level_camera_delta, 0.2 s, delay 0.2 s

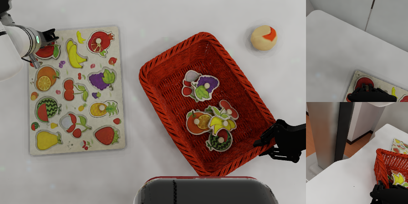R 214 771 34, -72 67 -19, -50 -31 81, 14. L -270 825 281, -7 96 28, 91 -5 41, 11. Camera 851, -2 99 17, 100 2 0

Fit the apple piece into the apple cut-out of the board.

R500500500500500500496 L501503499500500500489
